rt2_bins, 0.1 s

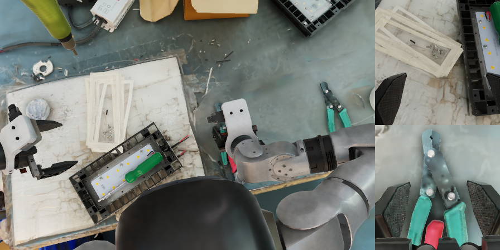R 208 -121 2, 58 1 -81, 2 -100 1, 54. L 229 214 93, 12 -73 -68, -96 -27 11, 82. Camera 93 0 663, 20 -5 -98, -23 -97 0

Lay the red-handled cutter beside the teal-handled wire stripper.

0 127 129 137 128 128 131 86 128 128 128 128 128 128 0
